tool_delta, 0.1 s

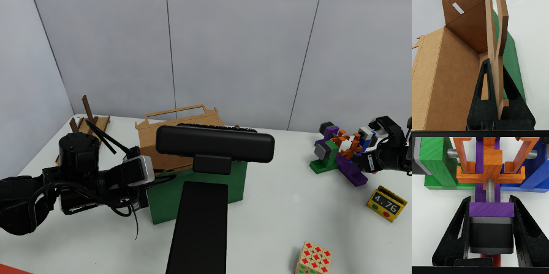R 426 516 546, -24 64 73, 95 -2 32, 36. L -80 410 382, 82 30 49, 27 56 -79, 2. Camera 593, 0 63 78, 100 0 0

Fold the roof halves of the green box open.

R500468502517500488464 L495505494513493511498
